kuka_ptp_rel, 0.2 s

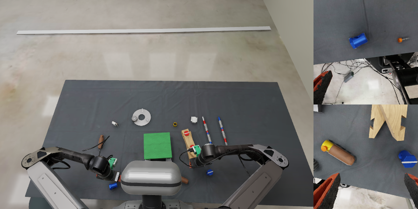R joints 33 124 -30 -9 -87 81, 250 -238 167, -3 6 -100, 20 -98 -6, 74. L joints -35 127 -20 2 88 -96, 179 232 188, -11 -3 -99, -19 -98 5, 99. Camera 52 -24 1212, 50 1 -87, -1 -100 -2

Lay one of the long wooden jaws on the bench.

R: PTP_REL {A1 -0.08, A2 0.48, A3 -1.64, A4 -1.18, A5 0.07, A6 -1.84}
R: GRIP(72.0)
